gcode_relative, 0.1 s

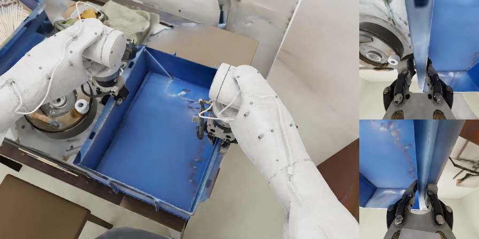R 474 14 131, -15 2 -99, 1 -100 -2, 11. L 483 314 132, -7 0 -100, -1 -100 0, 21. Camera 180 -4 996, 34 14 -93, 38 -92 0

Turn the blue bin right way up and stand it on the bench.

T1 G91 G1 X-0.2 Y0.4 Z-3.4 A0.0 B-0.1 C0.0 S0.0
T2 G91 G1 X-0.1 Y0.4 Z-3.4 A0.0 B0.0 C0.0 S0.0
